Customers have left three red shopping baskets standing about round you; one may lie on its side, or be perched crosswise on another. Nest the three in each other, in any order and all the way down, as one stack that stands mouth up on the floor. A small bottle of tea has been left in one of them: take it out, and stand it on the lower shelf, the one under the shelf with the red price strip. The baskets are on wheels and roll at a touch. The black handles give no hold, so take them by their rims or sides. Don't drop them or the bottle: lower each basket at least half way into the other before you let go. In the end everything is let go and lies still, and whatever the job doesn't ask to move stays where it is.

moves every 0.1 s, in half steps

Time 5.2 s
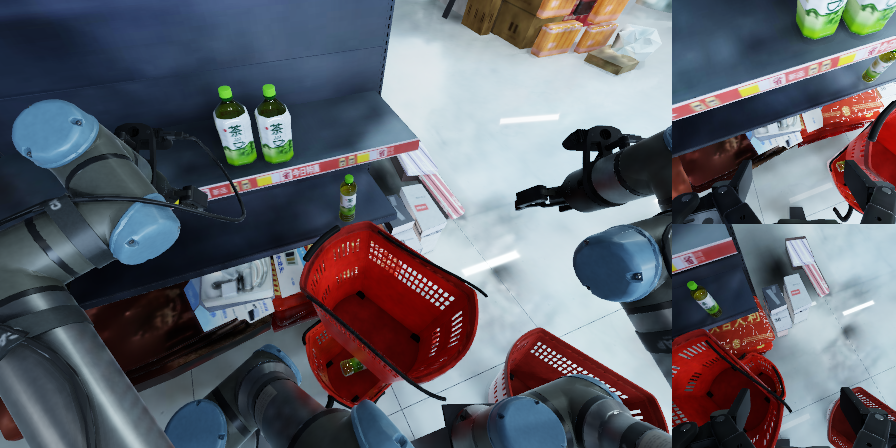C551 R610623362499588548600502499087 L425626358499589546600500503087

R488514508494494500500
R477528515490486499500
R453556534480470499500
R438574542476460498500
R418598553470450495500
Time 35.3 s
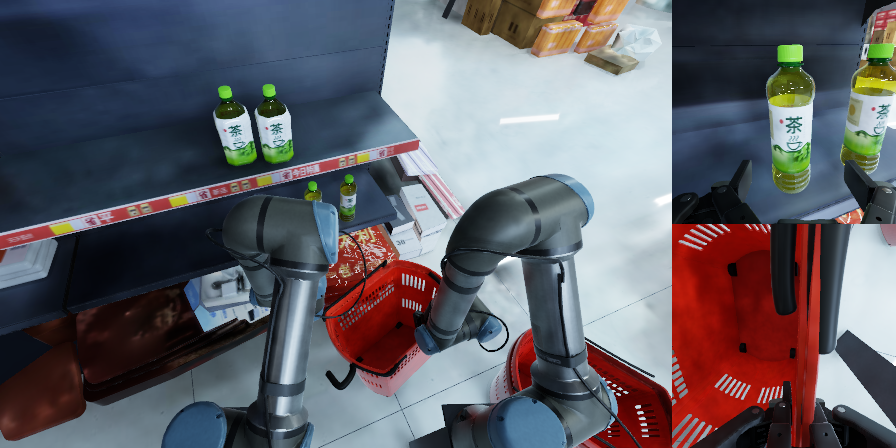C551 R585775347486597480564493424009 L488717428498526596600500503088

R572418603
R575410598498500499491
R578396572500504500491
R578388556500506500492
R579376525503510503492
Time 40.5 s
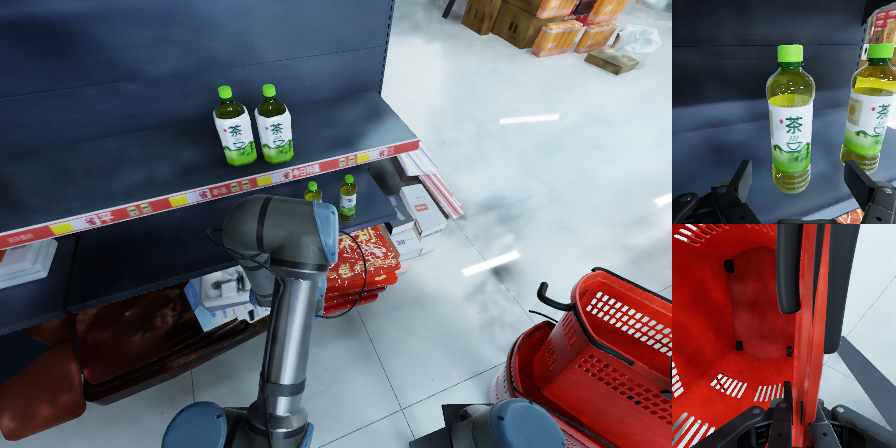C551 R706711291480597513439498421008 L488717428498526596600500503088

R477620475505500497492
R475620471507500495492
R476620472507500495492
R476618472508500494492
R477618475510500495492
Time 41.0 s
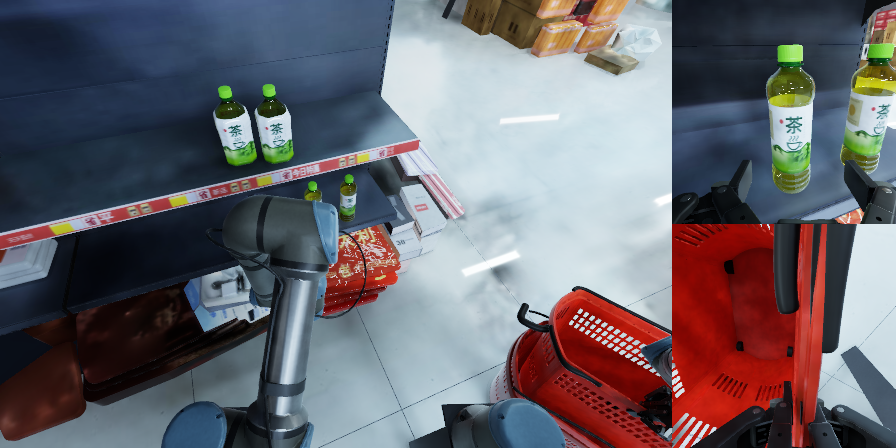C551 R702738285485597519439506421008 L488717428498526596600500503088

R478610476510500495492
R481602479508500496492
R483584483505500497492
R485576487504500498492
R486570488504500498491
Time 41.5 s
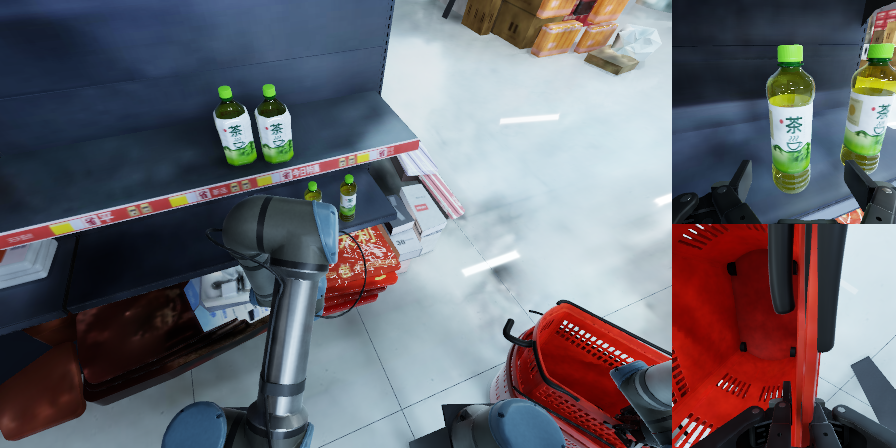C551 R699758281489596524440513421009 L488717428498526596600500503088

R486570488505500497491
R486570488
R487570491504500498491
R491562492
R492550494
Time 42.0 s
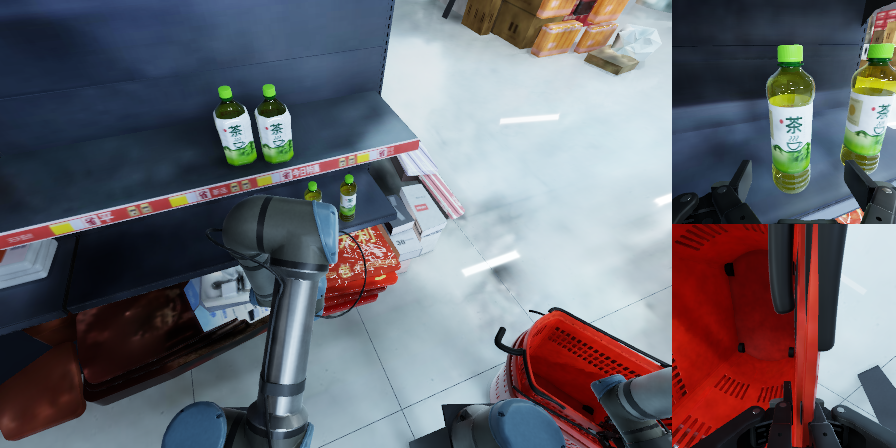C551 R697772279491596527440517422008 L488717428498526596600500503088

R494528498500500500534
R494516498500500500534
R494506498500500500534
R491506498500500503523
R500500500500500500511
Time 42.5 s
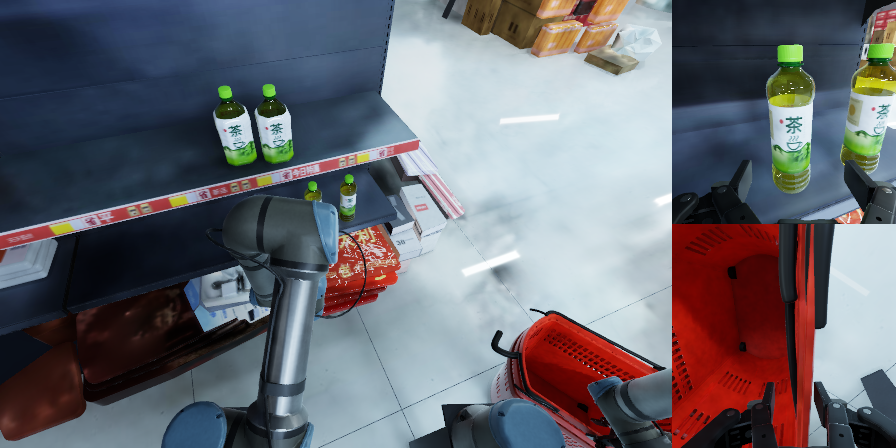C551 R698774280492596528440518422042 L488717428498526596600500503088

hold
hold
R494504498
R495480490499500504500
R497458485498500506500
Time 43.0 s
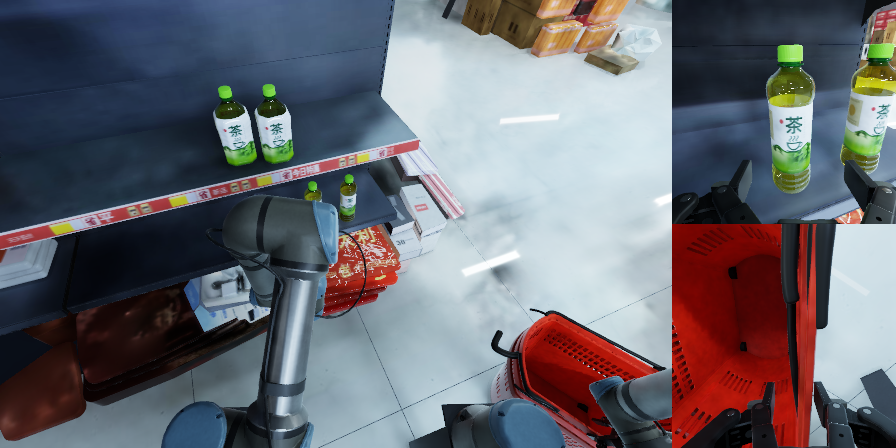C551 R698772279492596528440518422042 L488717428498526596600500503088

R505424475
R509410474
R510396469500500500535
R509392468499500502535
R509410471499500502540
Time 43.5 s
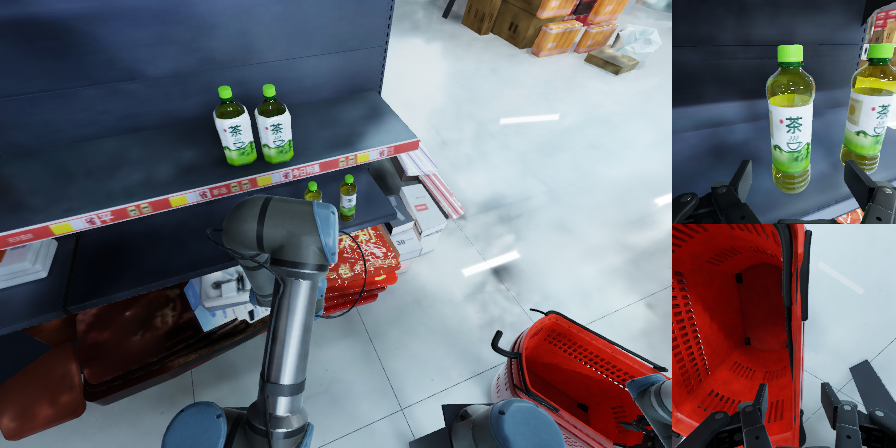C551 R701750273491596527440516422062 L488717428498526596600500503088

R507428477500500500532
R502464488500500500519
R500484494500500500507
hold
hold
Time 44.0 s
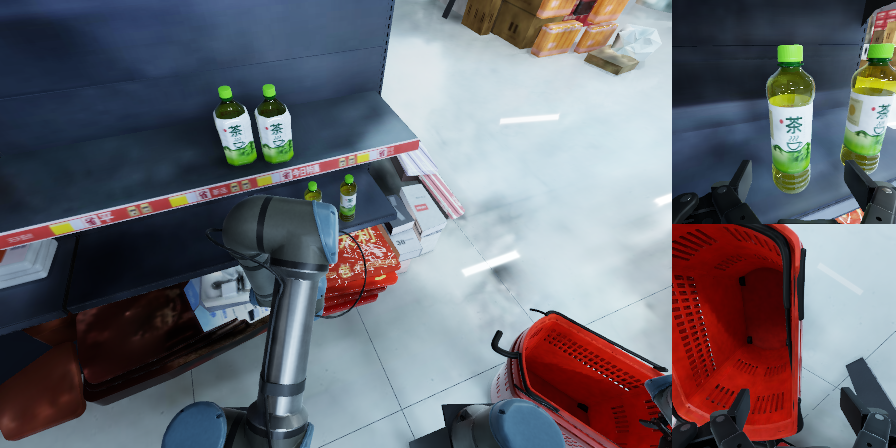C551 R701743271491596527440516422088 L488717428498526596600500503088

hold
hold
hold
hold
hold
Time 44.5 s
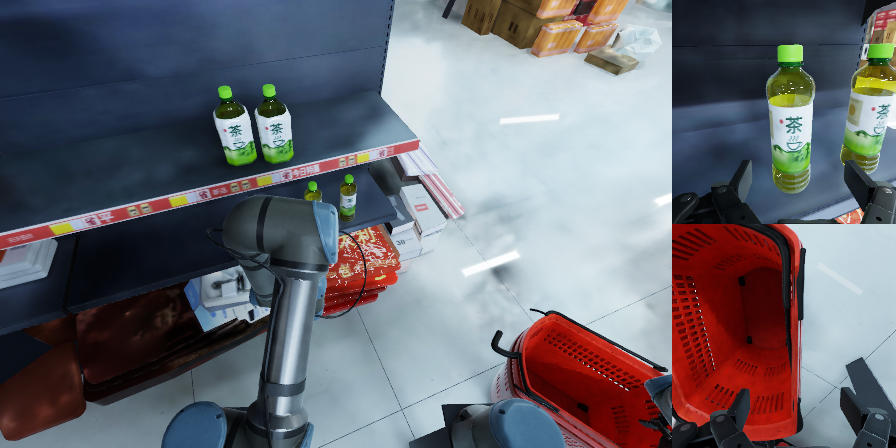C551 R701743271491596527440516422088 L488717428498526596600500503088

hold
hold
hold
hold
hold
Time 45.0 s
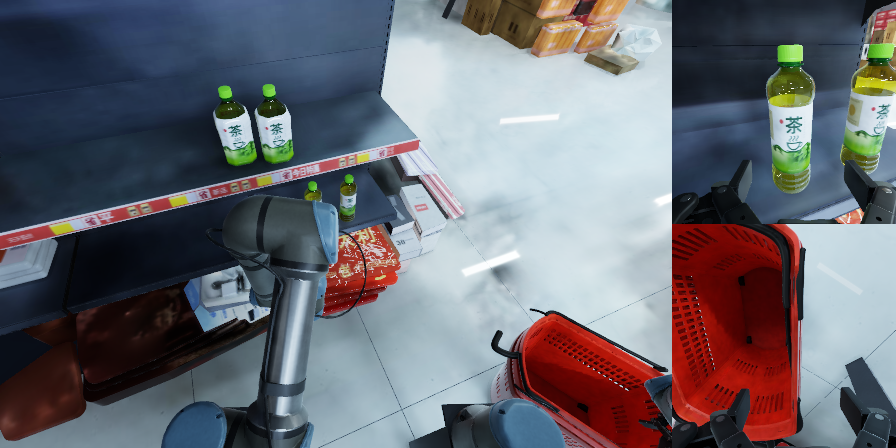C551 R701744271491596527440516422088 L488717428498526596600500503088

done
